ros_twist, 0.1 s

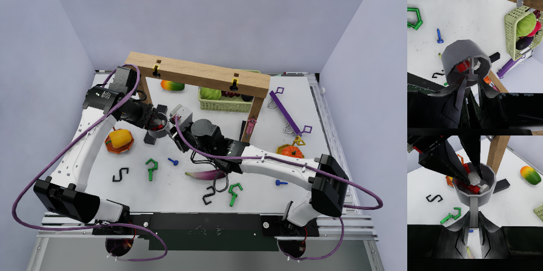R 250 117 239, 59 76 -27, 79 -61 3, 14. L 287 176 259, 42 -17 -89, 80 -39 46, 21. Camera -172 21 944, 51 -1 -86, 0 -100 1

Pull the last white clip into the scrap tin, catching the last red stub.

right_twist: {linear: {x: 0.000, y: 0.000, z: 0.000}, angular: {x: 0.00, y: 0.00, z: 0.00}}
right_gripper: {position: 0.000}
left_twist: {linear: {x: 0.000, y: 0.000, z: 0.000}, angular: {x: 0.00, y: 0.00, z: 0.00}}
left_gripper: {position: 0.033}
